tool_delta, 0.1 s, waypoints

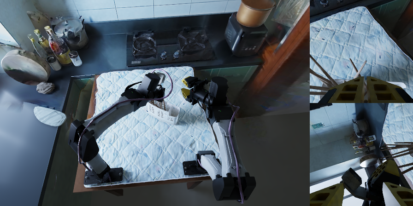R 119 605 496, -63 26 74, 3 95 -31, 43. L 12 691 537, 42 61 67, 89 -12 -44, 2. Camera 958, -2 83 55, 100 3 0

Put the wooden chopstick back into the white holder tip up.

R501500500500500499501 L471499519500503498498
